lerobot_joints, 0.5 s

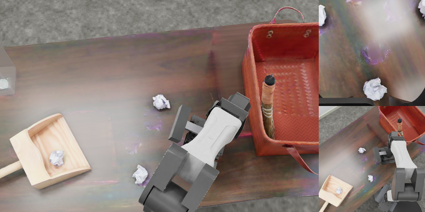R joints -58 99 64 -61 -16 -106, 152 -236 41, 18 23 -96, 73 -68 -3, 65. Camera -55 8 1050, 36 -16 -92, -41 -91 0
{"j1.pos": -58.3, "j2.pos": 99.3, "j3.pos": 63.7, "j4.pos": -60.9, "j5.pos": -15.9, "j6.pos": -106.1, "grip.pos": 88}

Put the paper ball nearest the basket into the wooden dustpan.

{"j1.pos": -56.2, "j2.pos": 100.6, "j3.pos": 58.8, "j4.pos": -52.6, "j5.pos": -16.2, "j6.pos": -103.4, "grip.pos": 83}
